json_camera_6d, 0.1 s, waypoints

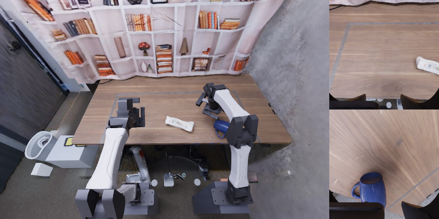R 366 38 854, 36 46 81, 58 -79 20, 72. L -161 76 733, 0 -9 100, 100 -1 0, 73. Camera 822, -2 -62 -78
{"right": {"position": [0.366, 0.038, 0.854], "rotation": [-0.737, -0.395, 0.548, 0.575, -0.793, 0.201], "gripper": 0.072}, "left": {"position": [-0.161, 0.076, 0.733], "rotation": [-0.013, -0.995, -0.094, 1.000, -0.013, -0.004], "gripper": 0.073}}

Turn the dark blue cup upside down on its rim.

{"right": {"position": [0.364, 0.043, 0.857], "rotation": [-0.742, -0.391, 0.544, 0.583, -0.778, 0.236], "gripper": 0.074}, "left": {"position": [-0.161, 0.076, 0.733], "rotation": [-0.013, -0.996, -0.093, 1.000, -0.013, -0.004], "gripper": 0.073}}
